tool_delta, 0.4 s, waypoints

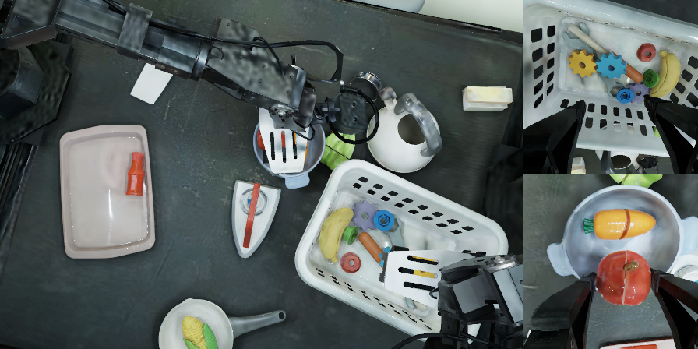R 30 680 171, 2 100 0, 4 0 -100, 51. L 223 607 -32, 0 100 0, -98 0 17, 59. Camera 753, 1 99 16, 100 -1 0

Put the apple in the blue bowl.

R498501518501498500496 L500500500500500500501
